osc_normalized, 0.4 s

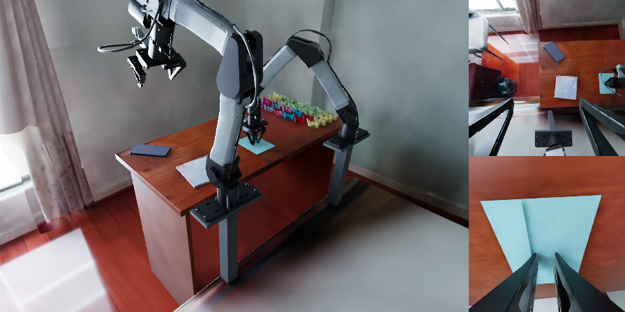R 308 -91 16, -3 -4 -100, -5 -100 4, 26. L 278 350 389, 49 -1 -87, 0 -100 2, 98. Camera -544 744 657, 66 -55 -52, -64 -76 0

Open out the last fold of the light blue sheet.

[0.000, -0.001, 0.003, 0.007, 0.003, 0.003, 0.54, 0.000, 0.000, 0.000, 0.000, 0.000, 0.000, -1.00]
